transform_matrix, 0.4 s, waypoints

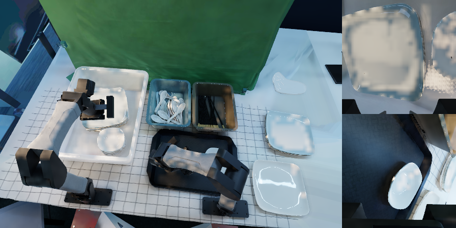R 143 -181 105, 40 -60 -70, 41 -56 72, 27. L 331 352 172, 35 6 -93, -92 -14 -36, 35. Camera -112 -47 966, 51 2 -86, 7 -100 3
right matrix: 0.820 0.412 0.397 0.143 0.571 -0.562 -0.598 -0.181 -0.023 0.718 -0.696 0.105; gripper: 0.027
left matrix: 0.152 -0.924 0.351 0.331 -0.988 -0.140 0.060 0.352 -0.006 -0.356 -0.934 0.172; gripper: 0.035

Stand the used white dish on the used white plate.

right matrix: 0.817 0.410 0.406 0.148 0.577 -0.574 -0.581 -0.187 -0.005 0.709 -0.705 0.084; gripper: 0.028
left matrix: 0.132 -0.927 0.351 0.329 -0.989 -0.145 -0.008 0.353 0.058 -0.346 -0.936 0.161; gripper: 0.036
